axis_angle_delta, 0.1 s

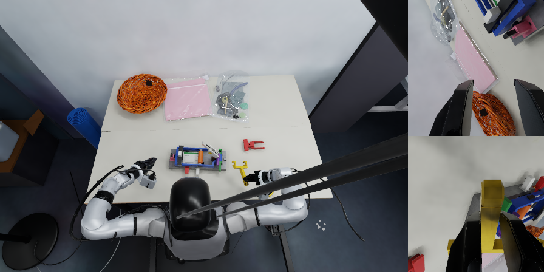R 190 -225 107, 21 60 -77, -21 80 56, 14. L 265 183 180, 63 -55 -56, -30 49 -82, 31. Camera -104 -33 1046, 49 -1 -87, -5 -100 -2

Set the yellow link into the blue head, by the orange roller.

right position: 0.1 3.2 1.6; rotation: 0.98 0.08 -0.19 8.4; gripper: 0.0
left position: -1.6 -2.0 -0.7; rotation: -0.81 -0.10 -0.57 6.9; gripper: 3.1
